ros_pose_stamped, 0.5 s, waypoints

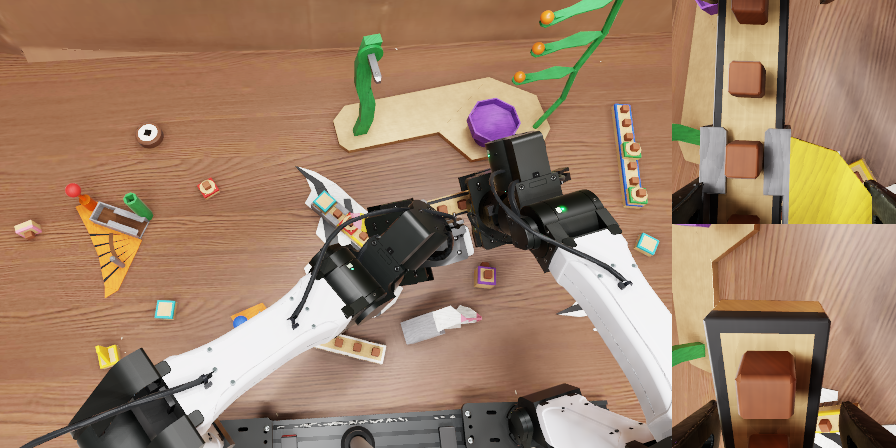R 327 -181 178, 48 8 -87, -84 -24 -48, 58. L 287 -78 175, 56 -38 -74, -83 -23 -51, 74. Camera 44 46 888, 34 -2 -94, -6 -100 0
right_pose: {position: {x: 0.3273, y: -0.1810, z: 0.1783}, orientation: {x: -0.767, y: 0.590, z: -0.172, w: 0.183}}
right_gripper: {position: 0.0575}
left_pose: {position: {x: 0.2871, y: -0.0781, z: 0.1755}, orientation: {x: -0.697, y: 0.619, z: -0.360, w: 0.045}}
left_gripper: {position: 0.0735}

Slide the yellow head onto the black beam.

right_pose: {position: {x: 0.3305, y: -0.1900, z: 0.1790}, orientation: {x: -0.760, y: 0.598, z: -0.188, w: 0.174}}
right_gripper: {position: 0.0580}
left_pose: {position: {x: 0.2867, y: -0.0699, z: 0.1668}, orientation: {x: -0.705, y: 0.618, z: -0.345, w: 0.050}}
left_gripper: {position: 0.0321}
